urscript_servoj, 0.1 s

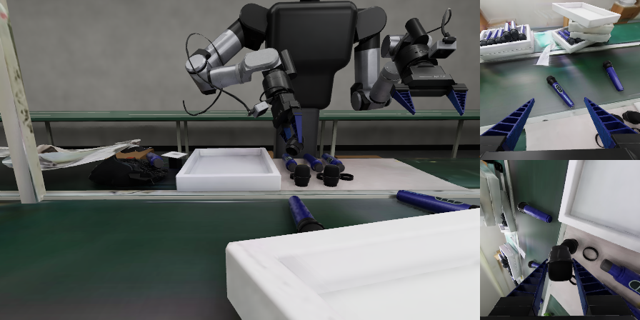R joints -29 -47 54 -134 -11 78 58, 346 -92 118, 59 15 -79, -75 -25 -61, 50. L joints -8 8 8 -137 14 84 91, 438 228 219, 79 -10 -60, -12 -99 1, 103. Camera 1073 -229 262, -97 -3 -26, -3 100 0
servoj([-0.5084, -0.8245, 0.9355, -2.3464, -0.1848, 1.3574, 1.0143]) # right
rq_move(131) # right
servoj([-0.1386, 0.1425, 0.1333, -2.3901, 0.2357, 1.4696, 1.5962]) # left
rq_move(0) # left

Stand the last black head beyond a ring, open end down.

servoj([-0.5445, -0.7180, 0.8747, -2.2716, -0.2705, 1.3608, 1.0874]) # right
rq_move(235) # right
